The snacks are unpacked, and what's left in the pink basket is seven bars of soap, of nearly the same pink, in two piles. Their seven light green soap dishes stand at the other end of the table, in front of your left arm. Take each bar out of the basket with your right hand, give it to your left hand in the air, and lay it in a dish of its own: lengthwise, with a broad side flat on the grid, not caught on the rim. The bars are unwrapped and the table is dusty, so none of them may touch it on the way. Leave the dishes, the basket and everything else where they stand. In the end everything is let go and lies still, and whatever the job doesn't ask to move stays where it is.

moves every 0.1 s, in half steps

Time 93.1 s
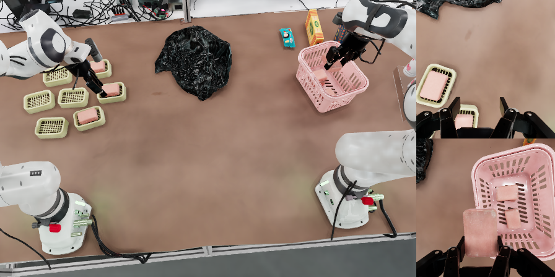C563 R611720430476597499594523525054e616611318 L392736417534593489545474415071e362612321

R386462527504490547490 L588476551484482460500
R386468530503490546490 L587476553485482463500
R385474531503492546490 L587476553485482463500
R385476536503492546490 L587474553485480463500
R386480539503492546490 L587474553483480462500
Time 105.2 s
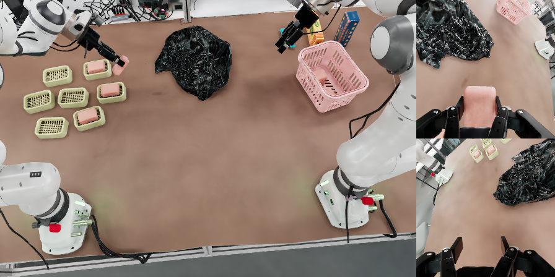C563 R564717450440571463504549587069e615620365 L408725442566574483536450422054e357621346

R597520514531468472500 L398538490516528535490
R595518513532468470500 L396540491518528536490
R595520513531468472500 L395542488518528536490
R594522510531468472500 L396542487518528536490
R596524507529468471500 L396542482518528536490
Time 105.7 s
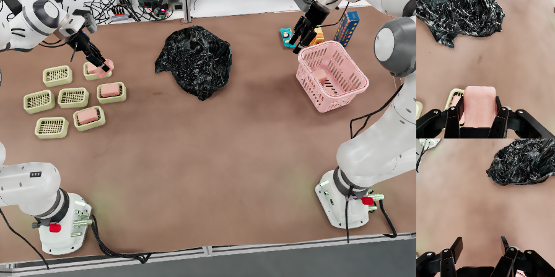C563 R580720454459586470496532595069e616618362 L391731442547587484534466412054e356620344

R597526502529468471500 L395542481518528536490
R597526502529468471500 L395540481518528536490
R595526501529468471500 L395540481517528538490
R595526501529468471500 L395538481517528538490
R593528500529468471500 L395538481517528538490
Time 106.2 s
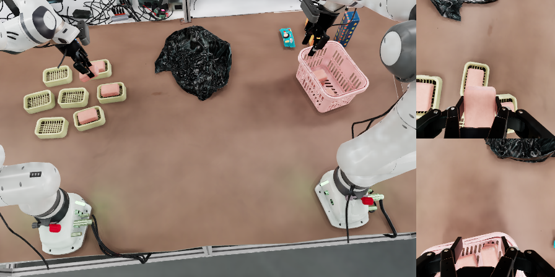C563 R596726456479596481485516598069e617616356 L373738441526596490527483405054e356618341

R592528499529468471500 L395538481518528536490
R592528499528470473500 L396536479516526535490
R590528498524470475500 L397536480515526533490
R584524497520476479500 L405532480511522528490
R576522497512480484500 L416526484506518520490
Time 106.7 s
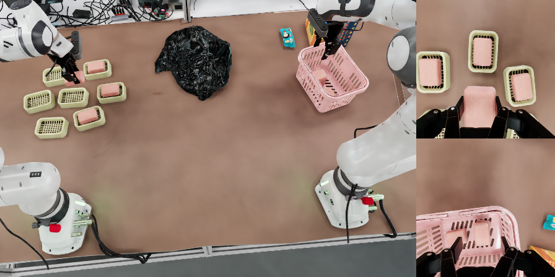C563 R610732458494600495474503597069e618614351 L355744440508600498519496402054e355617338

R567516498510484487500 L427522486504516516490
R556512501506486490500 L436518490503514514490
R548510501505488491500 L447514491502512513490
R541506501503488490500 L456514492501512510490
R533504499502488492500 L466510494501512510490
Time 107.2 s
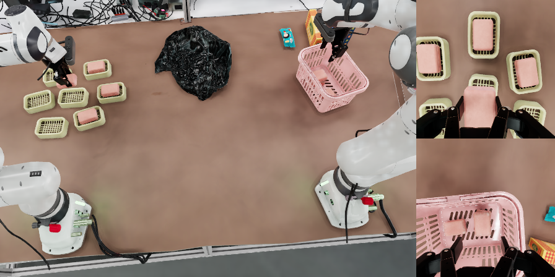C563 R617734458497600498471501596069e619614351 L347747439504600500516499401054e354617338

R531504500502488492500 L468510495499512509490
R528504500501490494500 L469510493499510509490
R529504501501490494500 L466512494499510509490
R531504502501490494500 L465512496500510507490
R531504502501490494500 L466514494499510506490
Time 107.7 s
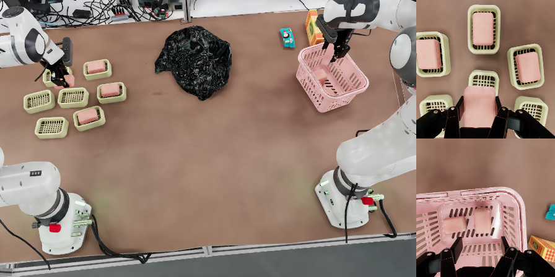C563 R619735458497600499470500596069e620614351 L344748438503600501515500401054e354617338

R527504502501492494500 L473512495499510506490
R522504502500492493500 L479510497499508506490
R518504501500492493500 L485510498499508506490
R518502501500490493500 L487510499499508506490
R516502500500492493500 L487510499499508506490
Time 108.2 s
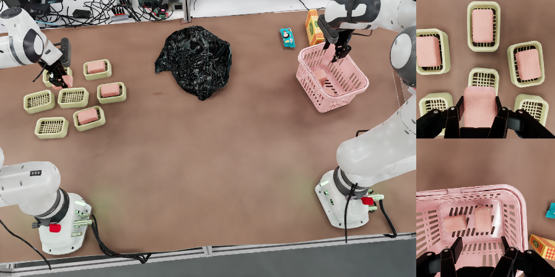C563 R621735458497600499470500595069e620614351 L342748438502600501515500401054e353617338

R516502500500492493500 L487510499499508506490
R513502501500492496500 L488508497499508506490
R509502501 L491508499498506503490
R506502501 L495506501
L498506503
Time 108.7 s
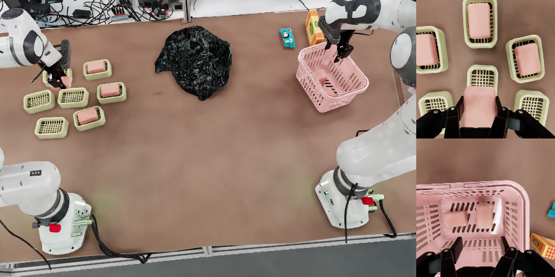C563 R623735458500600499467501594069e620614351 L341749437500600500512500401054e353617338

L500504504
L500502504
L501500505
L501498505
L501496505
L501496505
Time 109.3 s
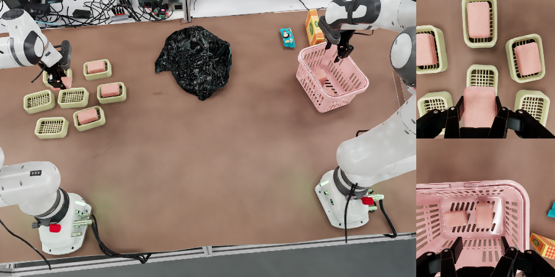C563 R623735458500600499466501594069e620614351 L341749438500600500511500401054e353617338

L500498504
hold
hold
hold
hold
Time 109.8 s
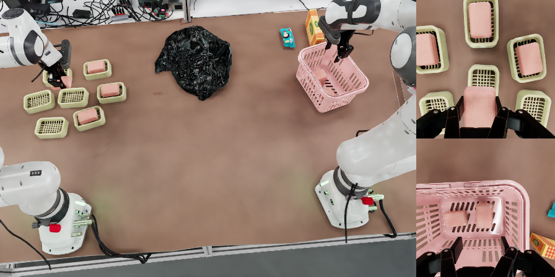C563 R623736458500600499466501594069e620614351 L340749438500600500511500401054e353617339

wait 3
R497510501 L502504497
R497520501 L502512497
R496548500 L502534497
R497574498 L503554495
R495586497 L502566497
R495596497 L501576498502502501490
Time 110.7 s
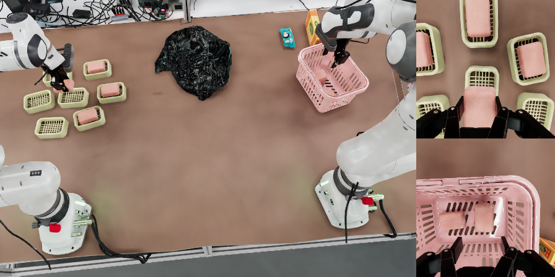C563 R623746458501600500466501594069e619616356 L341755438500600498511498401054e352619343

R494594499499498502500 L501578498
R493566500 L501558498
R490558501 L500544496
R489550503 L499530497
R487548502 L499522497
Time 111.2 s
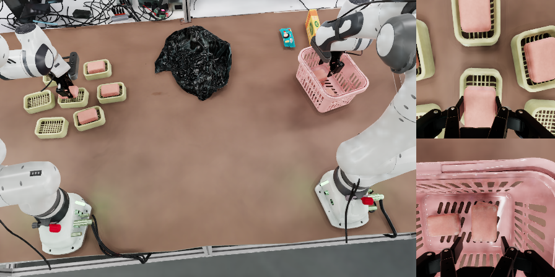C563 R623759458502600499465502593069e618619364 L341766438500600498510498401054e351623349

R488544500 L499518497
R488540500500502504500 L501518498
R490532501500502504500 L501516498
R490526501499504506500 L501514498
R490520501500504507500 L499512497
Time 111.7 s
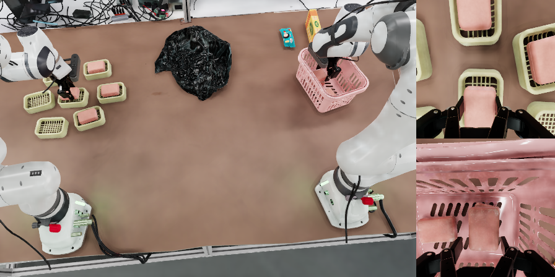C563 R623767457503600499464502593069e618622369 L341769438500600498510498400054e351624351

R489514503500504507500 L499510497
R491514504501502505500 L499510497
R491516504 L501512498
R492514502 L501512498
R492510502500504504500 L501510498
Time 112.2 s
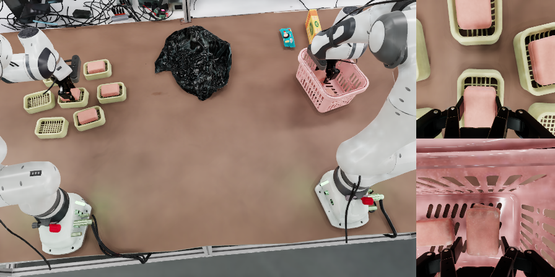C563 R623769457502600499464502593069e617623371 L341770438500600498510498400054e351624352

R492506502500504504500 L501506498
R492502502500504504500 L501504498
R492500502501504505500
R492498502501504505500
R493498503 L501502494
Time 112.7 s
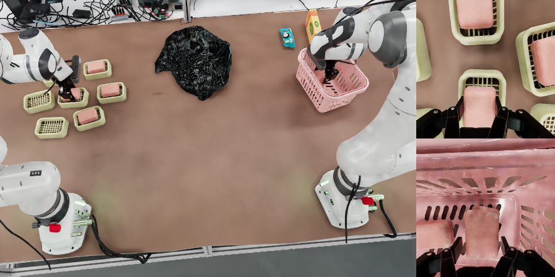C563 R622770458501600499465501594069e617623371 L341771438500600499510499400054e351625352

L500502493
L501500494
L500498496
L499496497
L500496500
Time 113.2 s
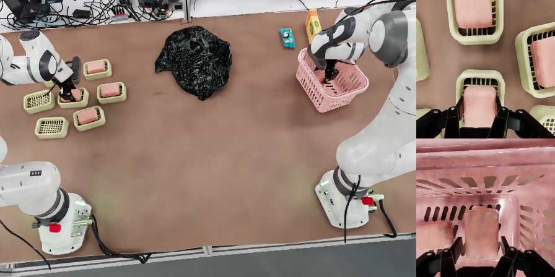C563 R622770458500600499466501594069e618623371 L341771438500600499510499401054e351625352

L500494500
L500496500
L500496500
L500496500
L500496500
L500496500
L500496500
L499496497
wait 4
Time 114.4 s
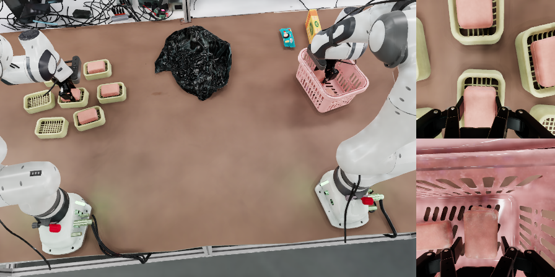C563 R622770458500600500466500594069e618623371 L341771438500600500510500401054e351624352

hold
hold
hold
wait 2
R501500498498500499460 L500500500500500500514
R499500497498500499460 L500500500500500500513
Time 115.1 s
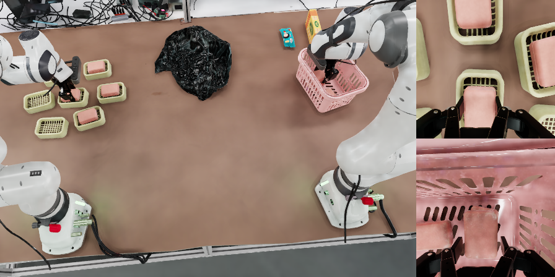C563 R622770458500600500466500594061e618623371 L341771437500600500510500401055e351624352

R499500497498500499460 L500500500500500500513
R499500497498500499460 L500500500500500500509
R499500497498500499460
R499500497498500499460
hold
hold
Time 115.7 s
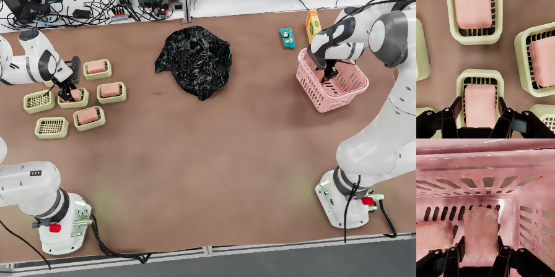C563 R622770458500600499466501594054e618623371 L341771437500600500510500401066e351624351

hold
hold
hold
R502480501 L499484502
R503458502 L499468502
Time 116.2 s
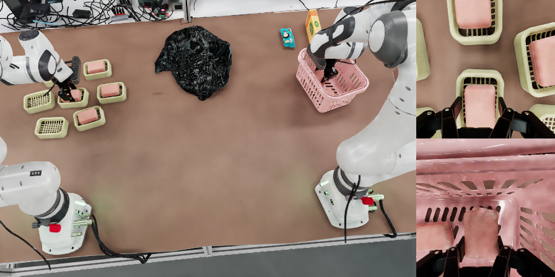C563 R621770457500600498465501594054e618623370 L341770437500600500510500401066e351624350

R503412502 L506430501
R504370500 L513396501499500497500
R503338499 L529384501497496493500
R500322496 L546384505496494488500
R492340490503502499490 L560408508494490483500
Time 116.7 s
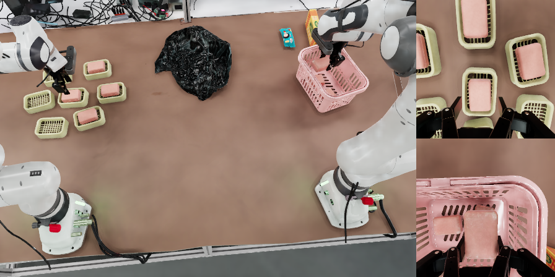C563 R621747458499600497465502594054e619617359 L343754436500600498511498401066e353618342

R485366491500504500490 L570432512492488479500
R482400491499506502490 L566456514493486477500
R469420493492510505490 L576466518489484472500
R458428496488514509490 L585466521487480467500
R449434500486516512490 L589466523486480466500
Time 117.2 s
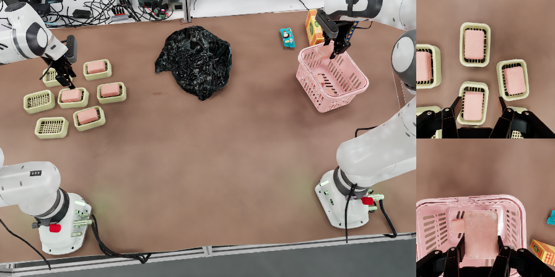C563 R616728455496600493468506595054e619613349 L354745435512599492519489402066e354617338

R431438503482520517490 L593464528486480466500
R422442502479524523490 L595466529485480463500
R410452502476528525490 L598468531484478460505
R406464504475528527490 L600470532484478460505
R403480510473530526490 L599470534484478460506
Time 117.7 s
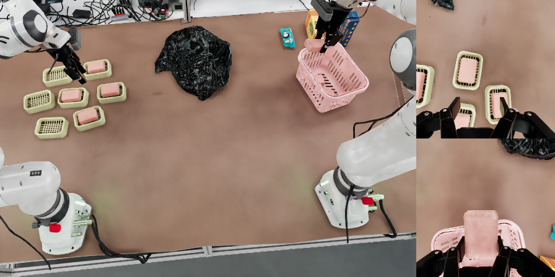C563 R601716452480596480480516597054e619614350 L369737435531594485528476407071e355617339

R402490511471530525490 L599470536484478460500
R399498512471530525490 L601468537483476459500
R399498512471528525490 L601466537483476459500
R399498512470528526490 L599464536483476459500
R401496510470530526490 L599462536485478458500
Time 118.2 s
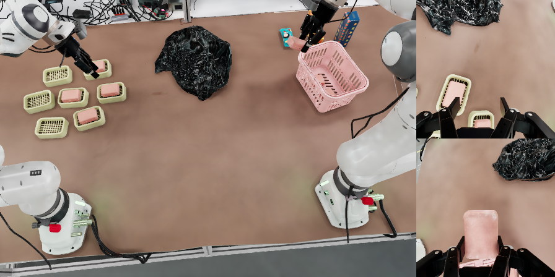C563 R582714449461586468492532595054e617616357 L385731436550584481534460415072e354618342

R401494510470530526490 L599462536485478458500
R401494510471530525490 L599460536485478458500
R399494509471530525490 L598458538484476457504
R399494509471530525490 L598458538484476457500
R400494507468530525490 L596456539484476457506
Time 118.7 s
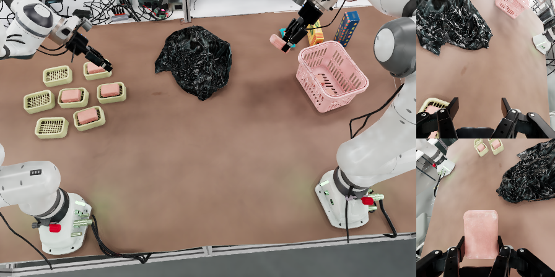C563 R564712447442572462501548588054e616618362 L401725437568570481536445425076e354619344

R402494508468530525490 L596456539485476458500
R403494507468530525490 L596454539485476458500
R403494507468530525490 L595454536485476458500
R402496504468530525490 L593454535484476457500
R404498501468530525490 L593456532483476459500
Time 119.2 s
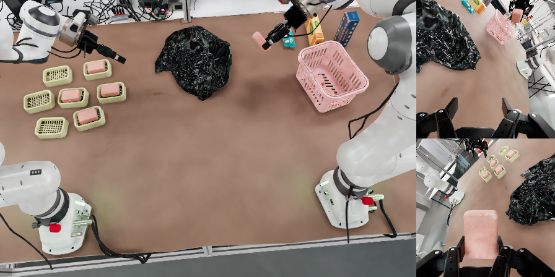C563 R544709446425553460504564577054e614621366 L417718439583553484533430436078e355620346

R405500499468532525490 L591456531483476459500
R405500499467532524490 L590458529484476460500
R407502500468534523490 L588456528484474460500
R407504503469534521490 L588456528484474460500
R406506504469534521490 L587460529484474460505
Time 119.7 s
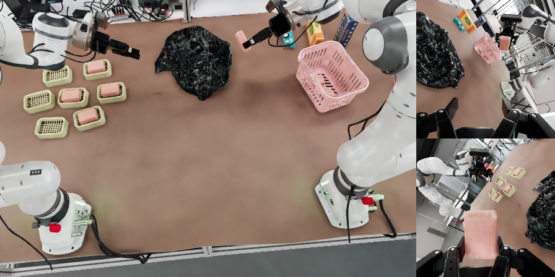C563 R526706444412530464502578562054e611622368 L433710440594534490524418448078e356621347

R406506504469534521490 L586464531483472462505
R408508505467534520490 L587468534483472462505
R409510504467534520490 L589472535484472465500
R411512505468532518490 L591478539485472467500
R411514505469530516490 L593482540485474470500
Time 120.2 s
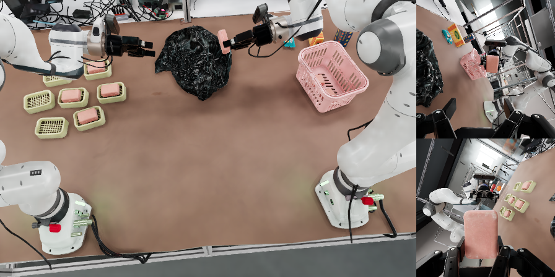C563 R507703442403509476497588547054e608623369 L449704441599513500512409460083e358622349

R411516505470530515490 L591484539489476472500
R411516505475524511490 L590488540491478476500
R411518505480520506490 L589492542495480481500
R417518506485516502490 L585494544498482485500
R441518513488514500490 L564496545500486488500
